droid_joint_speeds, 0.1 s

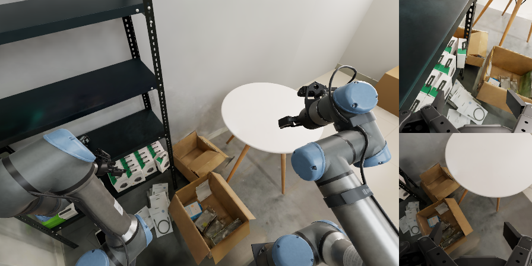R joints -73 -53 -111 -76 81 15, 376 -397 1207, 52 -1 -86, -2 -100 0, 88. L joints -47 -109 -135 -25 49 79, 509 390 789, 46 -47 -75, -62 -77 10, 88. Camera -114 -15 1759, 66 -4 -75, -7 -100 -1

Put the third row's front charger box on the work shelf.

[0.00, 0.00, 0.00, 0.00, 0.00, 0.00, 0.00, -0.02, -0.68, -0.34, 0.81, -0.27, 0.46, 0.00]
